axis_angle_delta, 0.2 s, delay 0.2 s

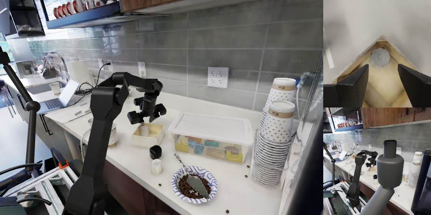R 439 241 94, 15 43 -89, 95 -32 0, 43. Camera -52 -325 493, 68 62 -40, 66 -75 -6

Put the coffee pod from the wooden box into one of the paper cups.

position: 0.1 1.2 -2.3; rotation: -0.08 -0.44 0.90 4.7
